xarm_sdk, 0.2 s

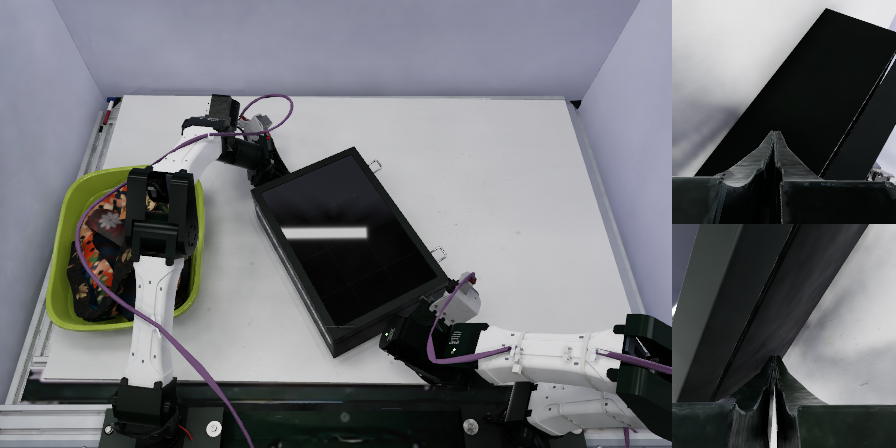R 178 -107 43, 74 4 -67, -43 -73 -52, 0. L 498 100 43, 12 -80 -59, 11 -58 81, 0. Camera -162 12 949, 52 0 -85, -1 -100 0
right.set_servo_cartesian([177.8, -107.2, 43.5, -142.1, -31.6, -52.7])
right.set_gripper_position(0)
left.set_servo_cartesian([497.8, 99.6, 43.3, 126.1, 1.1, 9.6])
left.set_gripper_position(0)

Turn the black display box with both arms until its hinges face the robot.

right.set_servo_cartesian([189.6, -93.9, 68.3, -139.1, -30.8, -54.9])
right.set_gripper_position(5)
left.set_servo_cartesian([474.3, 84.1, 57.5, 124.1, 4.7, 8.6])
